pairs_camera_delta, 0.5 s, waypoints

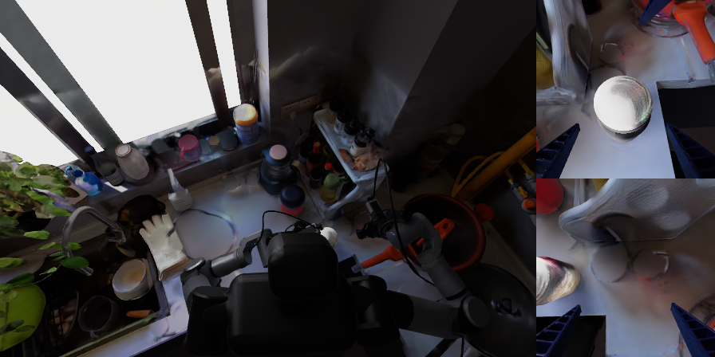R 399 187 1234, -16 4 99, 92 -35 17, 103. L 203 243 1246, 77 1 64, 36 82 -45, 99. Camera 1352, -2 -48 -88

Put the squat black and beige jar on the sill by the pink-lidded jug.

R: position x=+0 y=+0 z=+0 rotation rx=+0.0 ry=+0.0 rz=+0.0 grip=+1 | L: position x=+46 y=+2 z=+40 rotation rx=-0.1 ry=-0.2 rz=+0.0 grip=+1
